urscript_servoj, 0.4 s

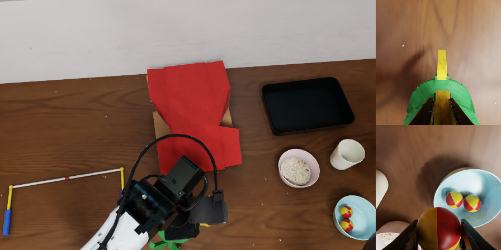R joints -44 109 97 -79 0 47, 249 -500 149, 0 0 -100, -100 4 0, 33. L joints -47 88 78 -64 13 43, 206 -11 182, 3 -34 -94, -100 0 -4, 11. Camera 69 3 896, 47 -3 -88, -8 -100 -1
servoj([-0.7702, 1.9031, 1.6850, -1.3741, -0.0036, 0.8188]) # right
rq_move(163) # right
servoj([-0.8164, 1.5385, 1.3576, -1.1243, 0.2332, 0.7565]) # left
rq_move(223) # left

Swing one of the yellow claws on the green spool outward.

servoj([-0.6515, 2.1358, 2.0784, -1.5251, -0.0094, 0.6981]) # right
rq_move(195) # right
servoj([-0.7083, 1.3852, 1.1738, -0.9271, 0.3717, 0.6518]) # left
rq_move(255) # left
